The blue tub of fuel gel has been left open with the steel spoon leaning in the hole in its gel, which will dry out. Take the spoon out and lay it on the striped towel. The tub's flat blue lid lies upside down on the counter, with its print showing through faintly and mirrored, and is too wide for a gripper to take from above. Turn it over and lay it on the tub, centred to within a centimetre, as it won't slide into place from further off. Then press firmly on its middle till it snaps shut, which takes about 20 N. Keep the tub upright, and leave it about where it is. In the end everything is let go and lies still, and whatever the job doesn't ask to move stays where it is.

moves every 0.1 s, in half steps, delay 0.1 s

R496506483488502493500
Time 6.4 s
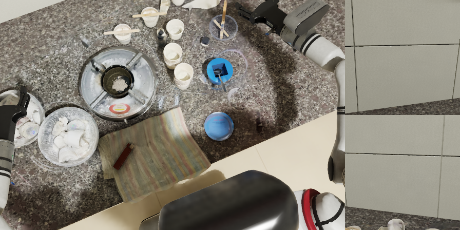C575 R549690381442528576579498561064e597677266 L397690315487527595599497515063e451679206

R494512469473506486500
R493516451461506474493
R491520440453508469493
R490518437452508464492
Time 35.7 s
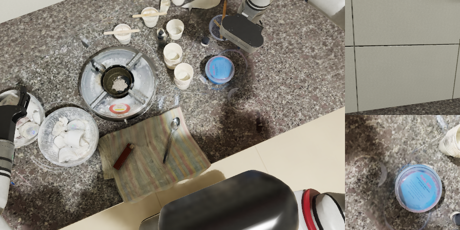C575 R541705357493600504416492553040e580613312 L397690315487527595599497515063e451679206

done
